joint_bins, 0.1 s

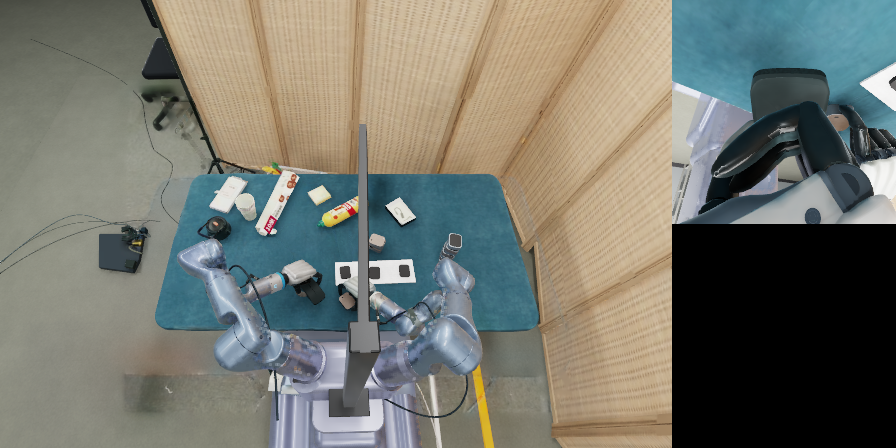R joints 56 -106 -9 -93 -47 66 -23, 265 0 16, -40 52 -76, 79 62 0, 63, tips -26 90 119, -39 142 132, -35 80 77, -48 80 63, -63 77 56. L joints -59 -81 26 -95 77 65 -2, 283 133 81, -43 -40 -81, 68 -73 0, 46, tips 14 95 111, 33 136 133, 34 76 83, 44 79 65, 61 78 58. Camera -173 17 1266, 52 3 -85, 4 -100 -1

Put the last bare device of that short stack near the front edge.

129 131 129 123 129 129 126 184 128 127 129 128 128 128 128 128 128 128 128 128 128 128 128 128 128 128 128 128 128 128 73 128 128 128 128 128 128 128 128 128 128 128 128 128 128 128
